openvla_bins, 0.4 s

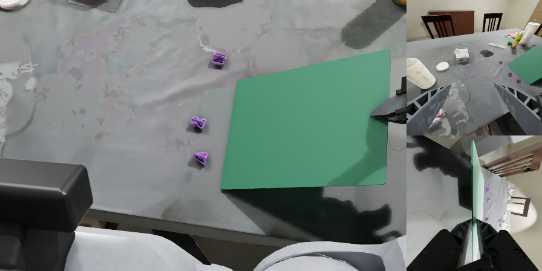R 266 -31 738, -63 15 76, -76 -33 -56, 6. L -437 -56 713, 50 -46 73, 85 41 -32, 82. Camera 858, -17 -35 -92

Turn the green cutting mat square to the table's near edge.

138 134 140 128 128 128 0 128 128 128 128 128 128 255
